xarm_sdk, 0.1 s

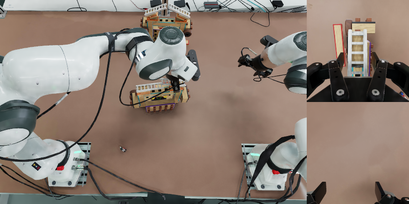R 419 -410 202, 25 5 -97, -49 -86 -17, 88. L 310 -32 262, 2 -13 -99, -99 -13 0, 55. Camera -49 58 1044, 33 1 -95, 1 -100 -1
right.set_servo_cartesian([419.3, -410.0, 201.5, -170.1, -11.1, -31.6])
right.set_gripper_position(850)
left.set_servo_cartesian([310.5, -32.3, 261.6, 180.0, -7.7, -82.5])
left.set_gripper_position(529)

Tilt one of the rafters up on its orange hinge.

right.set_servo_cartesian([419.2, -410.0, 201.5, -170.1, -11.1, -31.6])
left.set_servo_cartesian([309.9, -30.5, 263.7, 180.3, -7.7, -82.4])
left.set_gripper_position(530)
